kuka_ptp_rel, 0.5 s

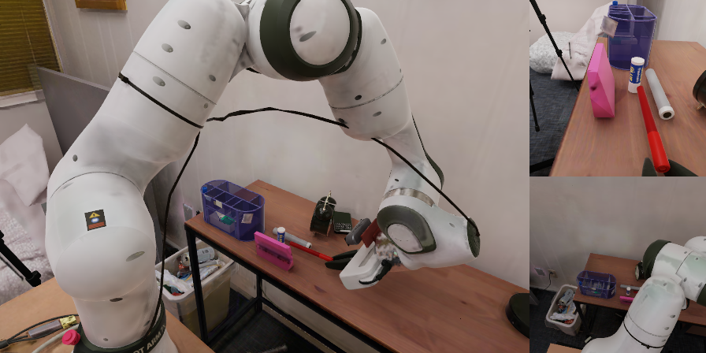R joints -22 36 -13 -117 53 109 -118, 450 -135 35, 1 79 -62, 100 -1 0, 12. Camera -136 -374 616, 69 54 -48, 62 -79 0

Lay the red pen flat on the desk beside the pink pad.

PTP_REL {A1 -0.41, A2 1.94, A3 0.56, A4 0.89, A5 0.49, A6 0.74, A7 -0.81}
GRIP(0.0)
